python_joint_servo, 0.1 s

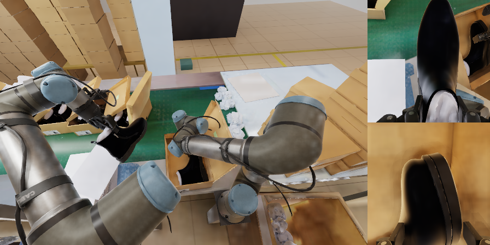R joints -41 -93 -124 -77 94 49, 295 -110 76, -30 -29 -91, 4 -96 29, 80. L joints -52 -70 -97 -120 81 59, 309 289 382, -12 -32 -94, -30 -89 34, 45. Camera -93 -16 912, 62 -4 -79, -9 -100 -2
right.servo_j([-0.710, -1.630, -2.170, -1.347, 1.634, 0.858])
right.gripper.move(0.080)
left.servo_j([-0.901, -1.224, -1.687, -2.103, 1.417, 1.029])
left.gripper.move(0.045)

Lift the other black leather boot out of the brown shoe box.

right.servo_j([-0.705, -1.571, -2.125, -1.433, 1.639, 0.861])
left.gripper.move(0.004)
